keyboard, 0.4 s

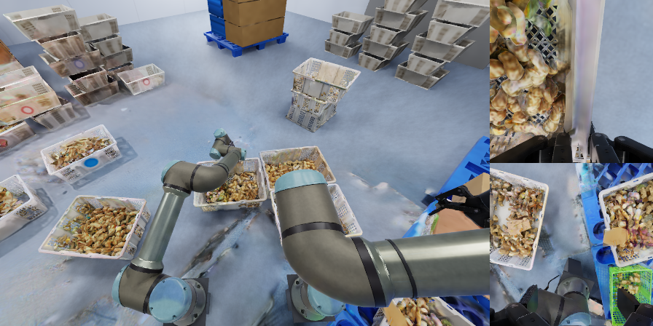R 530 493 169, -19 98 -7, 37 1 -93, 88. L -56 1078 890, 36 93 2, -11 1 99, 17. Camera 1238, -1 78 63, 100 1 0

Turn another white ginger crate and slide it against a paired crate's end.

R> x1 L> d1 r1 w1 x17
